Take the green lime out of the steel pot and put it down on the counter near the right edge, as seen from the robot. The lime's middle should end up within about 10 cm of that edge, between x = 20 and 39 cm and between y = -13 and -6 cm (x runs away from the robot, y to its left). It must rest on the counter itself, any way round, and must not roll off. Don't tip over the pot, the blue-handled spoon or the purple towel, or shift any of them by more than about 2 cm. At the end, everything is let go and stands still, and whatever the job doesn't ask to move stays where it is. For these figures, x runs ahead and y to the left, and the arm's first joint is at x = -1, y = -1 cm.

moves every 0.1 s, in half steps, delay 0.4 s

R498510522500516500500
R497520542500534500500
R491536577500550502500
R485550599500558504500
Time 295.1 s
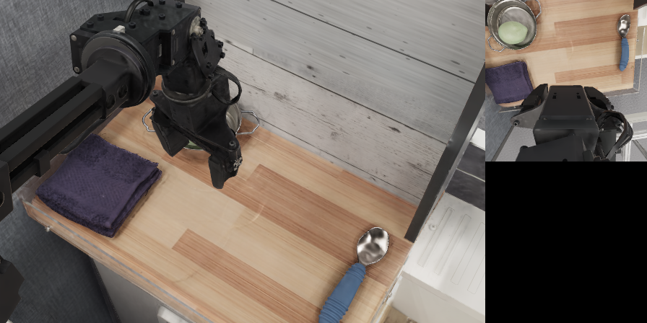C555 R489616328506600498425506566056

R482558610500562504500
R484560611500566504500
R485564595500562504500
R487568577498558504500
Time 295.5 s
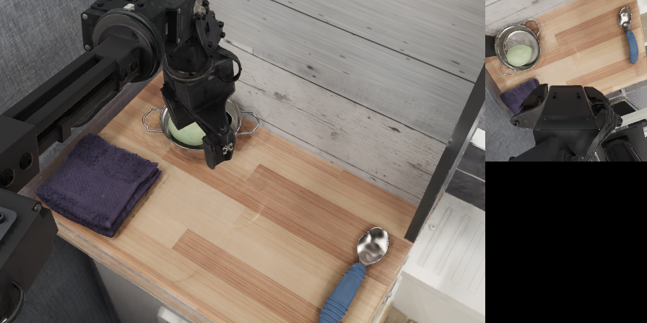C555 R488618339505600500448503585056

R491560545498542502500
R496552522498530502500
R498532506498516500500
R500514502
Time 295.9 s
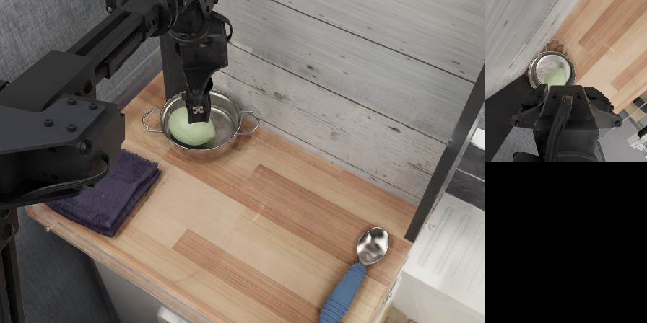C555 R485628359501600501493499600056

R502504500
R502504500
R502504500
R502504500
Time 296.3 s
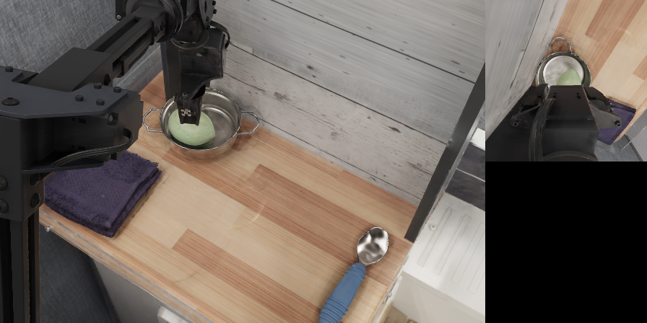C555 R484635364499600501512499599056

hold
hold
hold
hold
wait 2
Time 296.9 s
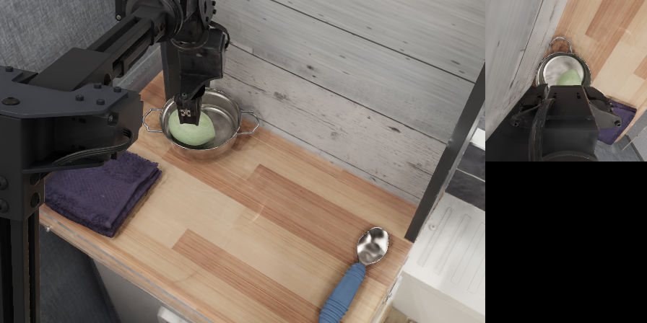C555 R484635364499600501512499599056

R498514500
R494528502
R494540500
R496544498
R498540498498498502496
R500536494
R500528494496500500494
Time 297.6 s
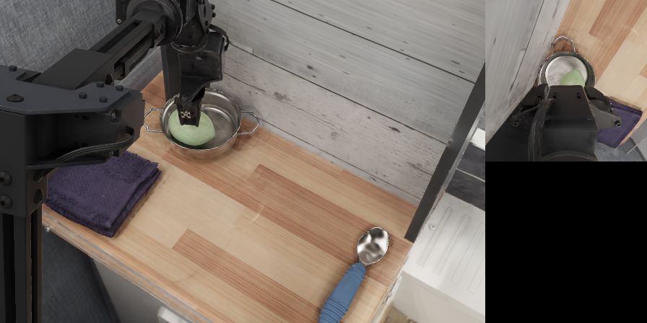C555 R484638366500600503512497599056

R500520494
R500510496498500500461
R500506496498500500462
R500502496498500500467
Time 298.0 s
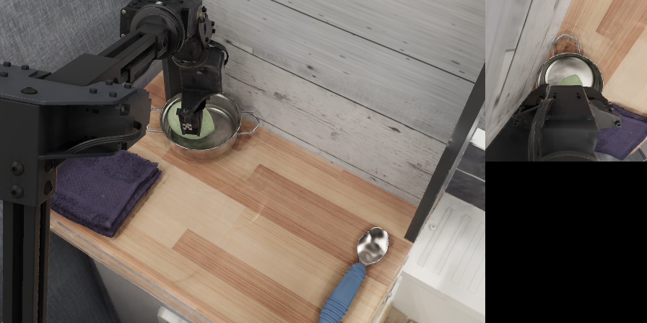C555 R483644367500600503512497599052

R500502496498500502467
R500504496498500502467
R500504494
R500504496
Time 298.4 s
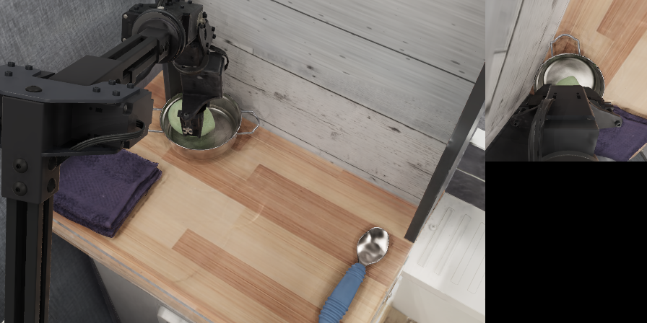C555 R483645367500600503512497599045

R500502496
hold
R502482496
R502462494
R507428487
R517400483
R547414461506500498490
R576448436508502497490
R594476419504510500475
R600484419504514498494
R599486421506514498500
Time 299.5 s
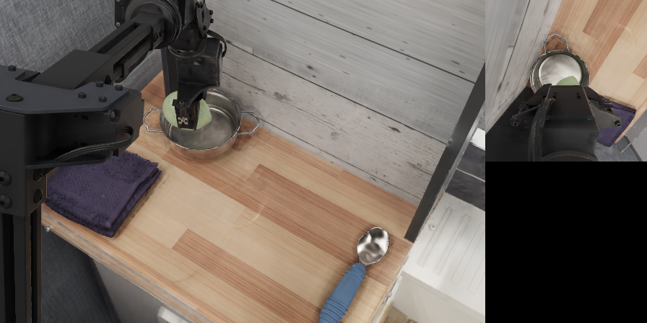C555 R484636363499600499511501599041

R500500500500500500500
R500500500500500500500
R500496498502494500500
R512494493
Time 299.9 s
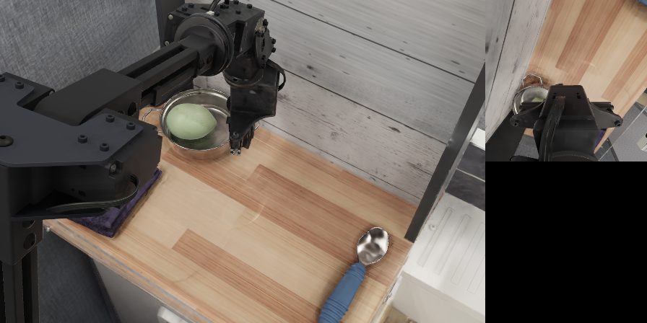C555 R499633347499600499514502599012

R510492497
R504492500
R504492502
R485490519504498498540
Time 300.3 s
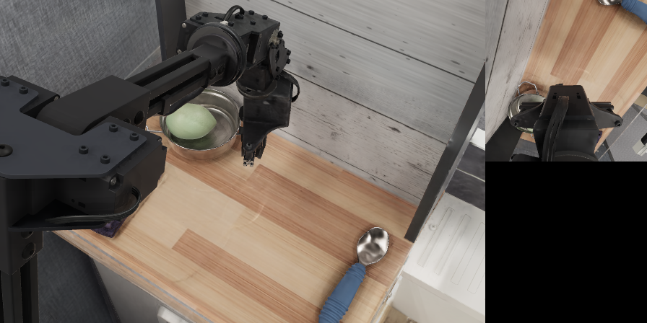C555 R501633346499600499514501599012

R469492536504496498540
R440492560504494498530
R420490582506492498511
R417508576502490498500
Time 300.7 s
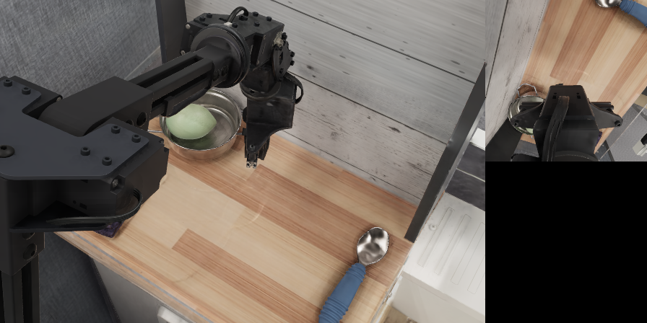C555 R501633346499600499515501599019

R425520568502492498500
R451532542
R475540518
R492526507
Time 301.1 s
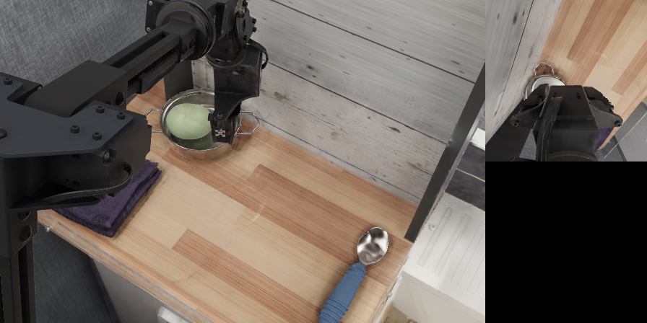C555 R492631357500600503512497599055

R498510504
hold
hold
hold
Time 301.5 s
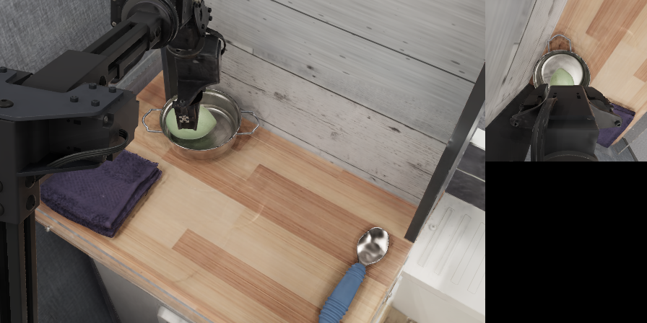C555 R483637363500600502508498600055

R494514504
R490524505
R490536503
R492540503
R492538501
R494534498
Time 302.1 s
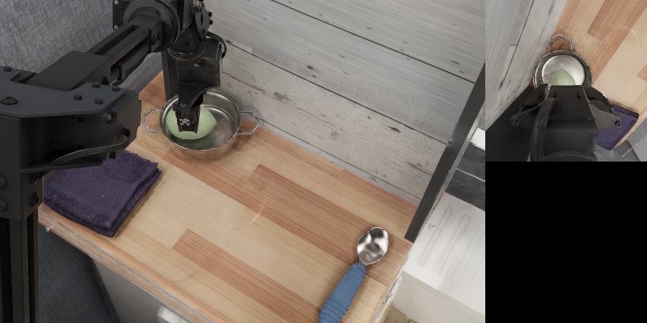C555 R483639364500600503509497599055

R496524498498500500493
R496516500498500500493
R496508498498500500460
R496504500500500500463
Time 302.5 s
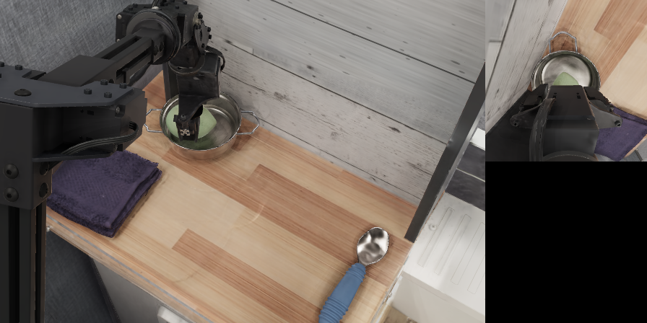C555 R483645365500600504510496599055

R496500502502500500469
R496500500500500500469
R496502500500500500469
hold
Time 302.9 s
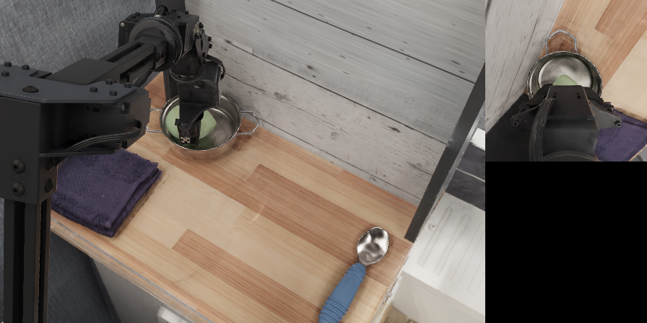C555 R482648365500600503510497599044

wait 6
R500482498
R502466496
R506440494
R507414491
R532418470
R554438446
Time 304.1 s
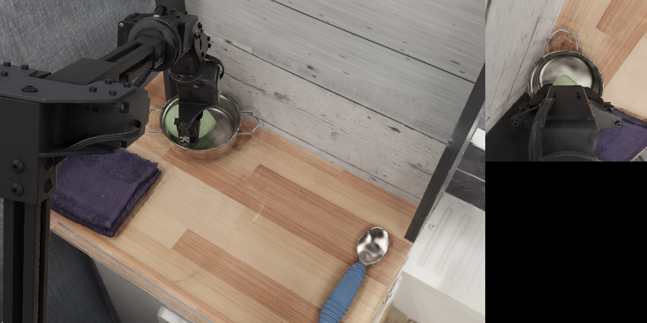C555 R482648365500600503510497599044

R573464429502504500490
R585482422502512500490
R584488418502516500490
R584488418504516498490
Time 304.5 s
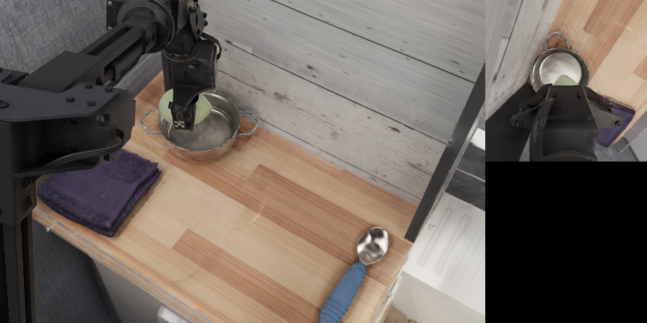C555 R483636361500600502509498600044

R584488418504518498490
R584490418502520500490
R583498420504520498490
R580504418504520498490
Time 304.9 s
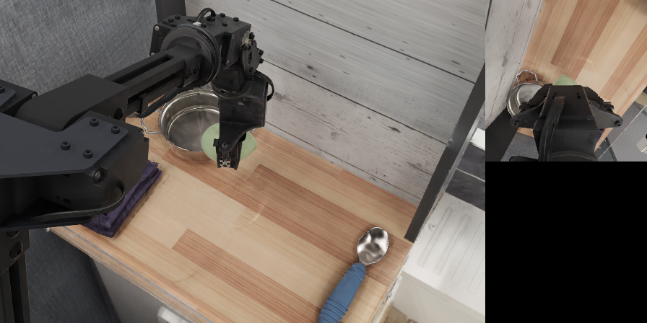C555 R496635345500600500514500599044

R562530435502518500490
R547552453502514500490
R524560474500508500490
R511562485
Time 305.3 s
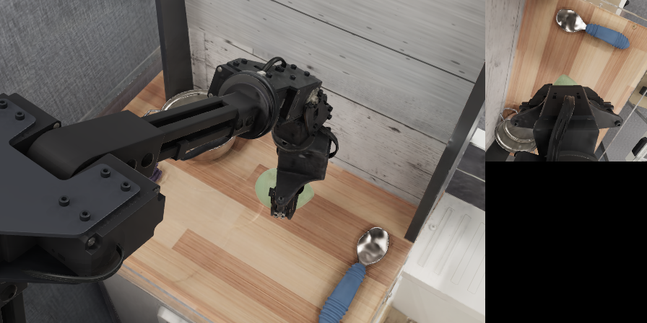C555 R511635330500600501524499597044

R506546494
R504532494
R506514496
R506504496
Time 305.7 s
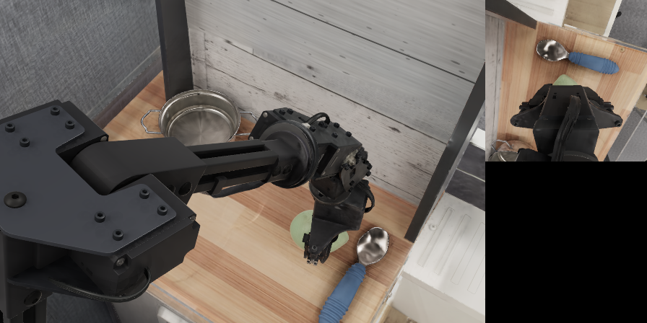C555 R518644324503600503531496595044

R504506496
R506504496
R506504494
R504506494
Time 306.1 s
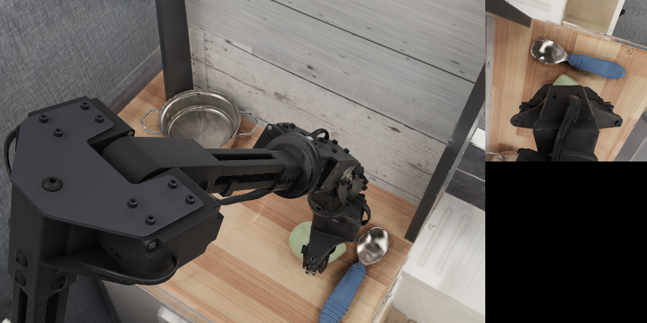C555 R518648324503600503531496595044

R504504498
R504502496
R502502498
R502502498
R502502498
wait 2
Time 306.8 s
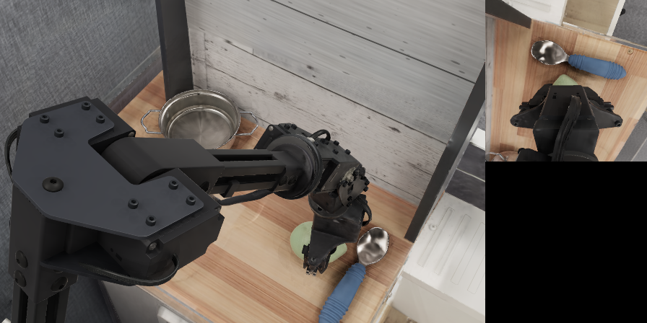C555 R519648324503600503532496595044

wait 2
R500502498500498502514
R500500500500500500513
R498502498498500500511
R498492506
R498494506
R498494504
R500496502
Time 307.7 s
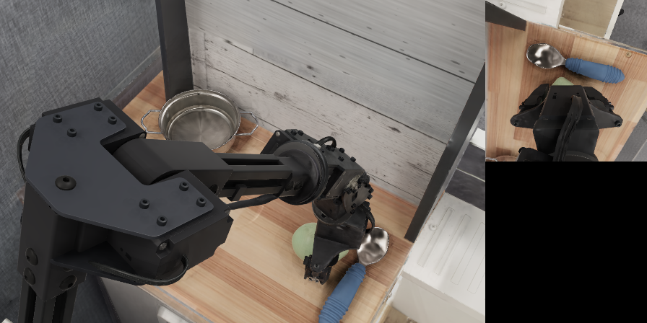C555 R519650323501600502532497595055

R500482502
R500468502
R500446500
R502420502
R504418504
R506424506504500496500
R504452504
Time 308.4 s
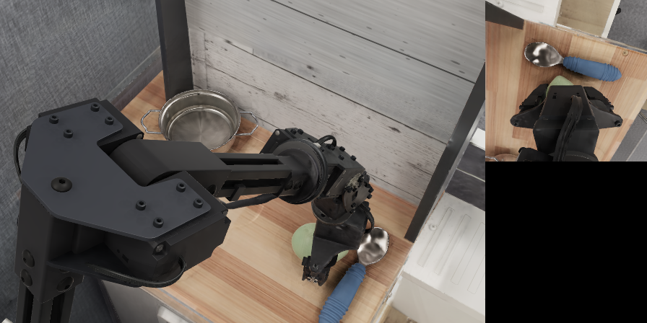C555 R518648322499600501532500595055

R504476504
R502492500
R502492500
R502492500
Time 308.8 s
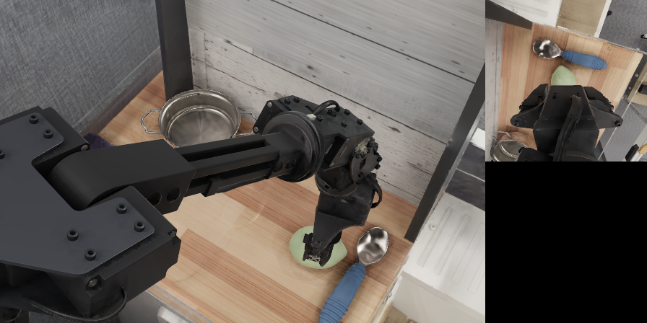C555 R518635322499600501532499595055

R502494500
hold
hold
hold
hold
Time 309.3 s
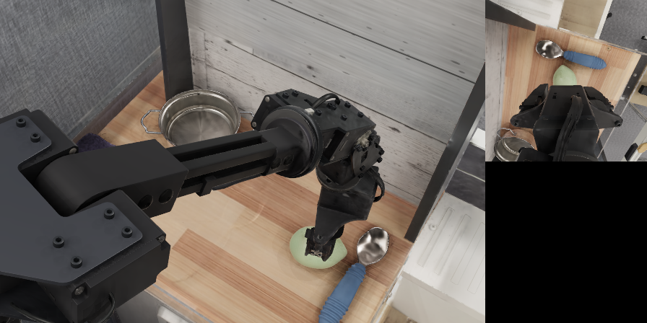C555 R518634322500600502531499595055

hold
hold
hold
hold
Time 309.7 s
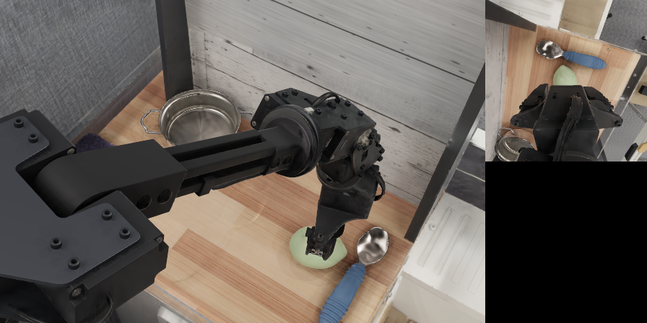C555 R518633322500600502531498595055

hold
hold
hold
hold
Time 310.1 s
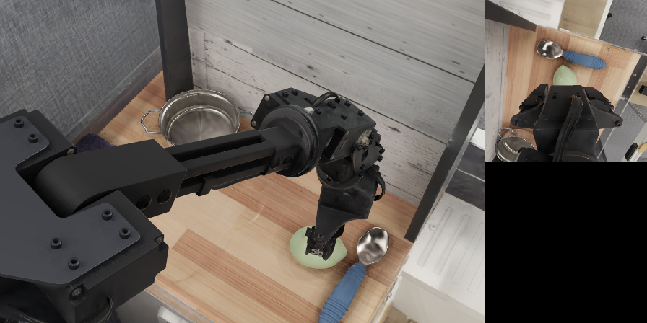C555 R518633322500600502532498595055

hold
hold
hold
hold
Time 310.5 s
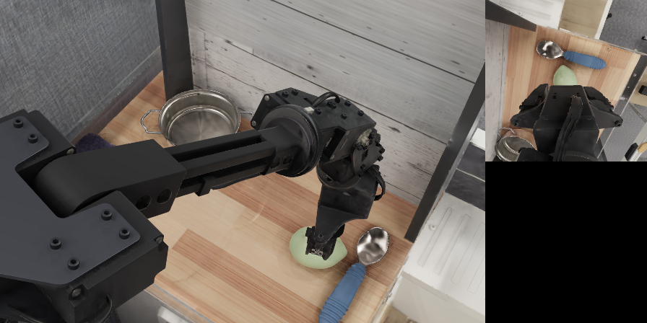C555 R518633322500600502532498595055

done
